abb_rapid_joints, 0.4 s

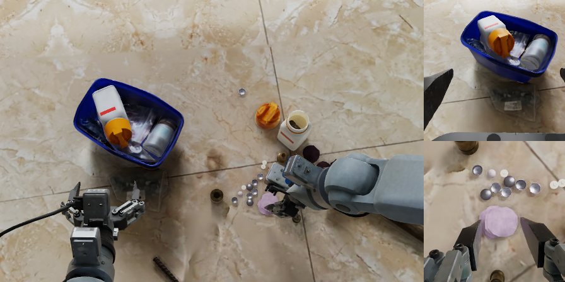R joints -10 49 -79 82 62 -22 -1, 380 -104 35, 16 37 -92, 84 -54 -7, 42. L joints 91 -70 -26 -114 -17 29 -5, 423 213 213, 80 -12 -59, -14 -99 1, 101. Camera 104 67 1436, 29 -5 -96, -15 -99 0
T_ROB_R: MoveAbsJ [-10.0,49.4,-79.4,82.4,62.5,-21.9,-0.8], vmax, fine, tool0;
T_ROB_R: g_MoveTo 42.3;
T_ROB_L: MoveAbsJ [91.1,-70.4,-25.6,-114.1,-17.4,28.5,-4.7], vmax, fine, tool0;
T_ROB_L: g_MoveTo 101.4;

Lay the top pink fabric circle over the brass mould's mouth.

T_ROB_R: MoveAbsJ [-10.5,50.7,-79.8,80.0,62.1,-21.0,-1.4], vmax, fine, tool0;
T_ROB_R: g_MoveTo 41.5;
